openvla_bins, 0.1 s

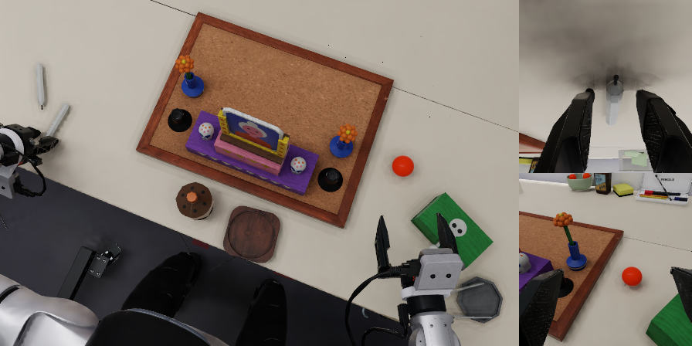R 223 73 701, -4 -90 43, 100 -3 2, 81. L -392 -64 870, 20 -23 95, -91 -39 10, 31. Camera 849, 0 -22 -97

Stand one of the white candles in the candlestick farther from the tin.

128 128 128 128 128 128 255 128 127 128 130 128 128 95
